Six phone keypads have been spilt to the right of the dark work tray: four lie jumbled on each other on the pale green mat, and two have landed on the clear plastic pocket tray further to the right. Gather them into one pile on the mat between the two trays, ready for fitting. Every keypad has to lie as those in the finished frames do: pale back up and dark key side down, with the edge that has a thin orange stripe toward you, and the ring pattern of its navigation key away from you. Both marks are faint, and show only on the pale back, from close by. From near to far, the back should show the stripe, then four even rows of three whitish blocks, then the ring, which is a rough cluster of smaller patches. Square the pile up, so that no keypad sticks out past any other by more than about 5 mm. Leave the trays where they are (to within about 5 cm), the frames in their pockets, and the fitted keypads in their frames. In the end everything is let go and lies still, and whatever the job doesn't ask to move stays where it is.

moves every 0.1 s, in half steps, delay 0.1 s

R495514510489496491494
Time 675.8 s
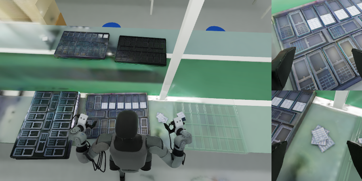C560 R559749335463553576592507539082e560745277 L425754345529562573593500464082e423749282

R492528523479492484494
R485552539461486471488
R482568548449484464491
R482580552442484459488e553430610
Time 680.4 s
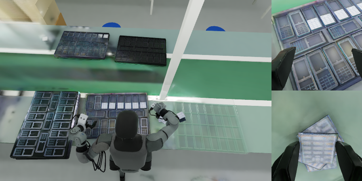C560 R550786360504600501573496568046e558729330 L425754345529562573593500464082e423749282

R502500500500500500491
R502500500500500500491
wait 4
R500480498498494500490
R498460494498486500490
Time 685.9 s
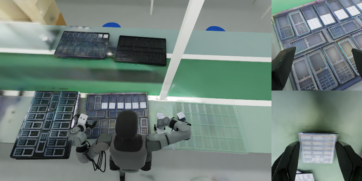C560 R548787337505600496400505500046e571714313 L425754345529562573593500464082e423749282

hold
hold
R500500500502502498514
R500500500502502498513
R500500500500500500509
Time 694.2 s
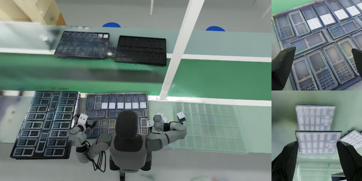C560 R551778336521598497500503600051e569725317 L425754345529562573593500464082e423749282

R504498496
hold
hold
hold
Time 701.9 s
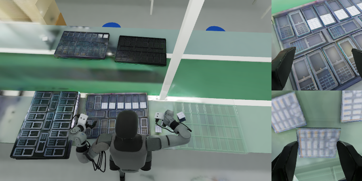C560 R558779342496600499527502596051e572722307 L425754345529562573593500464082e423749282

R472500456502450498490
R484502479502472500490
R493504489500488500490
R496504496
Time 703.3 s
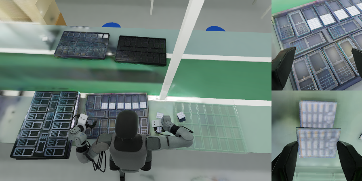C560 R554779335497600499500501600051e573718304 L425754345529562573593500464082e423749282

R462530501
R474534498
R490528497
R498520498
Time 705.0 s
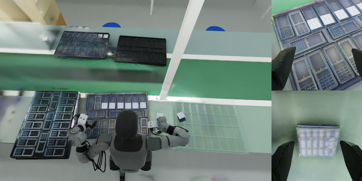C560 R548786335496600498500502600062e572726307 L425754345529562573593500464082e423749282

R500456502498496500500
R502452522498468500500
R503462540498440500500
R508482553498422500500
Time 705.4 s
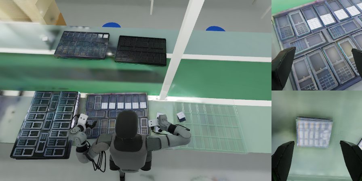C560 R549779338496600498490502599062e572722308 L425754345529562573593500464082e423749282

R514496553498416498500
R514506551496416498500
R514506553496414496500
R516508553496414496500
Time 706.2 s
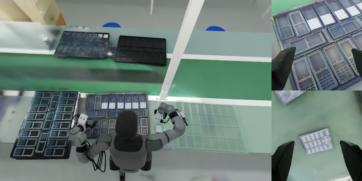C560 R551779362499600495410502544062e566724322 L425754345529562573593500464082e423749282

R520508520494454495500
R517504507496476496500
R508502503498490498500
R502498502
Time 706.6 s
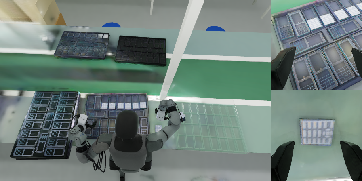C560 R553780366503600493402504520062e560725329 L425754345529562573593500464082e423749282

R499496506
R497496506
R497496506
R498496504
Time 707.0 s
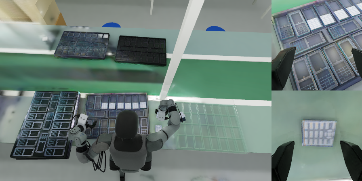C560 R554781366503600493402504519062e560725330 L425754345529562573593500464082e423749282

R498496502
hold
hold
hold
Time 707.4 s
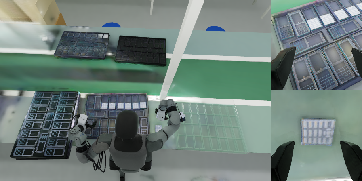C560 R553780367502600493402504519062e560725330 L425754345529562573593500464082e423749282

hold
hold
R500514500
R500530498500502504500
R500538498
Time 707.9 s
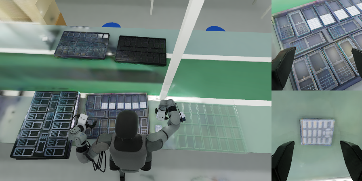C560 R553781367502600493402503519062e560725330 L425754345529562573593500464082e423749282

R502536498
R500526500
R500520500
R500510500
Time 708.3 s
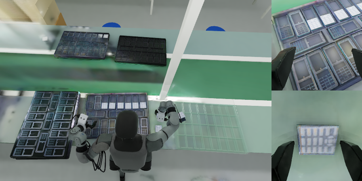C560 R553786366501600493402502520062e559727330 L425754345529562573593500464082e423749282

R500506500
R500504498
R500504498
hold
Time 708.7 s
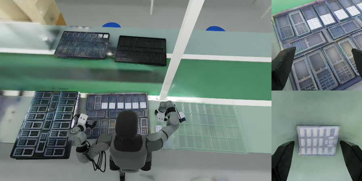C560 R553787366501600494402502520062e559728330 L425754345529562573593500464082e423749282

hold
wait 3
R500504498
R500506498
R500504498
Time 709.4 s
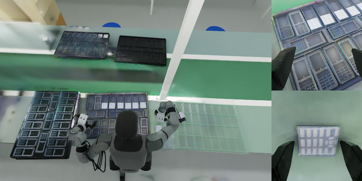C560 R553787367501600494402502520062e559728330 L425754345529562573593500464082e423749282

R500504498
R500504498
R500504498
R500504498498500502478
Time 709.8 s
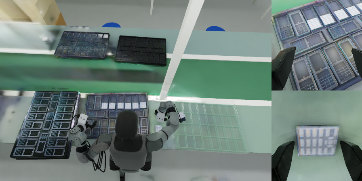C560 R553787367500600494402501520062e559728330 L425754345529562573593499464082e423749282

R498504498498500502478
R502502498498500500488
R504502496498500498491
R504502496498500498490
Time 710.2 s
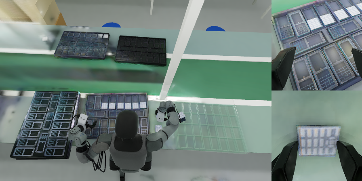C560 R552787367499600494402500520051e559728330 L425754345529562573593499464082e423749282

R502502496500500498490
R504502496
R504504496
R506504496
R506504496
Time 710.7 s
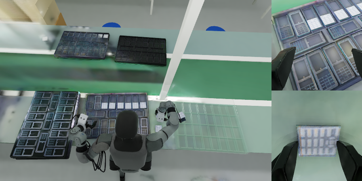C560 R552787367499600495402500519051e559728329 L425754345529562573593499464082e423749282

R506504496
R504502496
R504502496
R504502496
R504504496
R505482492498508498490
R505462488498512498490
R500454472498538502490
R493456462502560504490
R488462455504576506490
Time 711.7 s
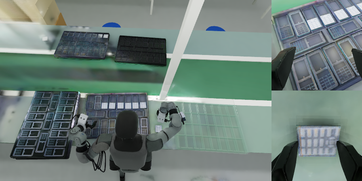C560 R556783362502600492406505534051e563726325 L425754345529562573593499464082e423749282

R482464457506578505490
R485470459506580503490
R489474459506582501490
R491478459506582501490
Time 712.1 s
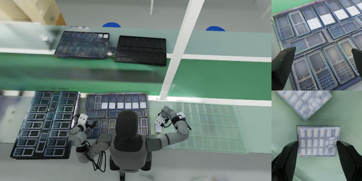C560 R556780350499600492432505573051e571722312 L425754345529562573593499464082e423749282

R495482458508582501490
R495488458508580501490
R496490458506578499490
R497492468506560499490
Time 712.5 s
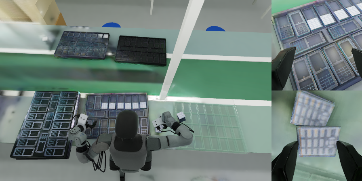C560 R556778340497600494474505596051e573717305 L425754345529562573593499464082e423749282

R502494478504546498490
R501494492504524500490
R502496500504510500490
R500496504
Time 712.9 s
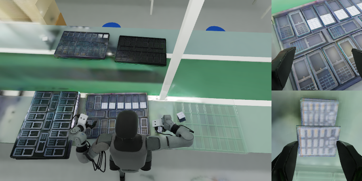C560 R555778335496600496499504600051e573715303 L425754345529562573593499464082e423749282

R500496504
R500496504
R500496504
R502498504
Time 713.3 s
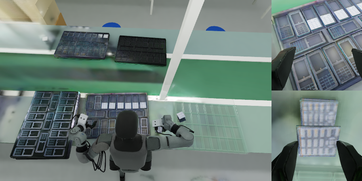C560 R555778335496600497499503600051e573715303 L425754345529562573593499464082e423749282

hold
hold
hold
R482510500500502502490
R464520501500502504490
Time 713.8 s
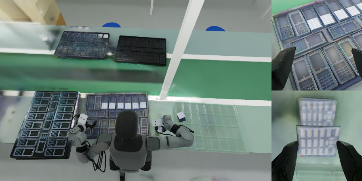C560 R555778335496600498499502600051e573716303 L425754345529562573593499464082e423749282

R460532499498502504490
R470536497498502502490
R486532495
R496522496
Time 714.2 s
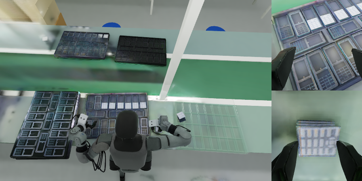C560 R548783336492600498500502600051e572722306 L425754345529562573593499464082e423749282

R502512500
R500506500
hold
hold
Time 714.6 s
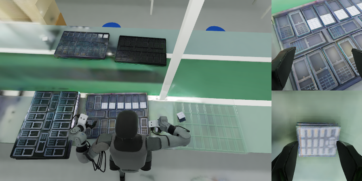C560 R548785335493600498501502600051e572724306 L425754345529562573593499464082e423749282

hold
hold
hold
hold
hold
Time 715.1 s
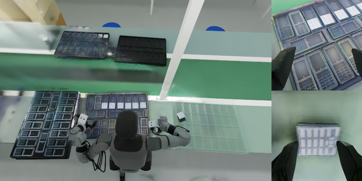C560 R548785335493600498501503600051e572724306 L425754345529562573593499464082e423749282

R498500500500500500514
R498500500500500500513
R500500498500500500509
hold
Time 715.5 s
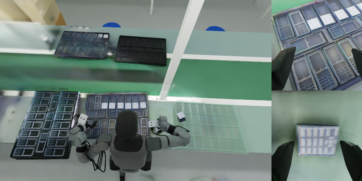C560 R548785335493600498501502600062e572725307 L425754345529562573593499464082e423749282

hold
hold
R502480502
R502460502
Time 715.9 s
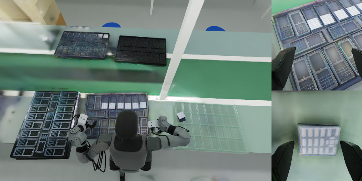C560 R548785335493600498500502600063e572724306 L425754345529562573593499464082e423749282

R532452517498522504500
R557456531497542508500
R584468549499562514500
R595476558503572518500
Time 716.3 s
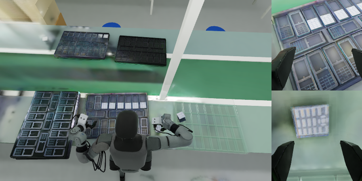C560 R555778338492600498516503599063e573719305 L425754345529562573593499464082e423749282

R599474560510576523500
R603468562516576525500
R603460560522574524500
R605456557528572524500
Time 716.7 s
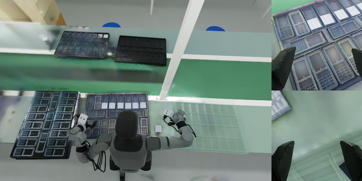C560 R571775346482598509556503583063e573718303 L425754345529562573593499464082e423749282

R603466552534568521500
R601476550536566521500
R579484538531552515500
R562490527523540510500
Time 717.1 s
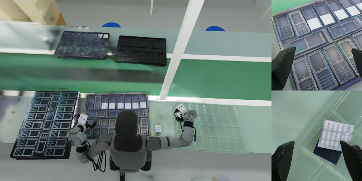C560 R587771354478592533583500555063e573721304 L425754345529562573593499464082e423749282

R535492513514522503500
R517494509508510501500
R508492503
R504492504
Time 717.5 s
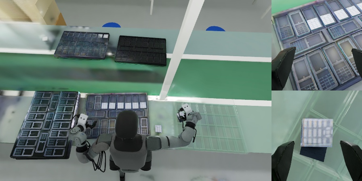C560 R592772355481589542590499544063e573723306 L425754345529562573593499464082e423749282

R502492504
R504492504
R504494502
R502496502
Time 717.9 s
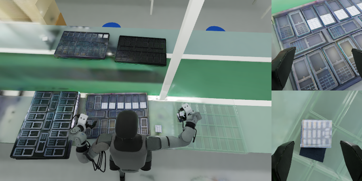C560 R592771356481589543590498544063e573722306 L425754345529562573593499464082e423749282

hold
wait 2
R498516500500502500500
R496532502500504498500
R496542500
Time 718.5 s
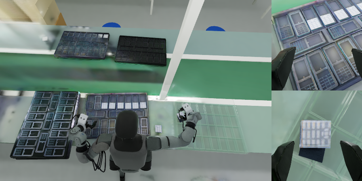C560 R592772356482588543590498543063e573723306 L425754345529562573593499464082e423749282

R498544498
R500534496
R502528496
R504516498
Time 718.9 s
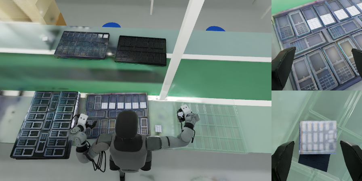C560 R591778356482588544591498541063e572726306 L425754345529562573593499464082e423749282

R502510498
R500506498
R498506496
R498506496
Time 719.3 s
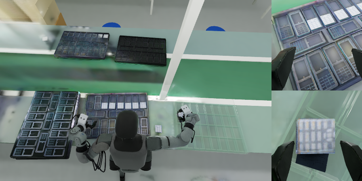C560 R592779356483588544591497541063e572727306 L425754345529562573593499464082e423749282

R498506496
R500504498
R500504498
hold
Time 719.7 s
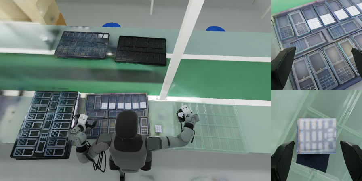C560 R592779356483588544591497541063e572727306 L425754345529562573593499464082e423749282

hold
hold
R500500500500502500483
R500500500500502500483
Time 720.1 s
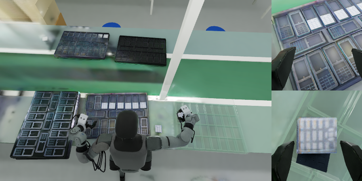C560 R592779356483588543591497541059e572727306 L425754345529562573593499464082e423749282

R500500500500500500490
R500498500500500500495
R500500500500500500495
R500500500500500500495
R500500500500500500505
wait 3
R496478498500498500500
R494456497500494500500
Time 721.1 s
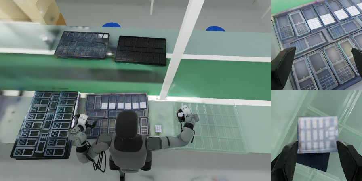C560 R592779356484589543591497541051e572726306 L425754345529562573593499464082e423749282

R464448479500468502500
R437456463501442506500
R410472453503420510500
R404474462507414511500
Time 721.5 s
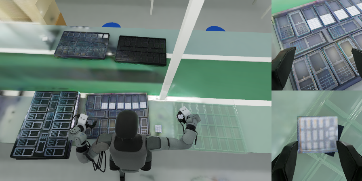C560 R588773349475590535581499559051e573721300 L425754345529562573593499464082e423749282

R406492456507414511500
R410504455507414509500
R414520451507414507500
R415532447504414506500
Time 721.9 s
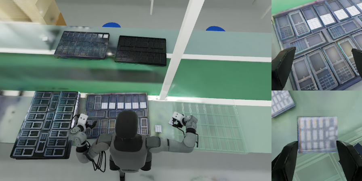C560 R574773341454587519542502591051e574718295 L425754345529562573593499464082e423749282

R434532451501432506500
R452528460498450504500
R476516478498474502500
R489508487498488500500
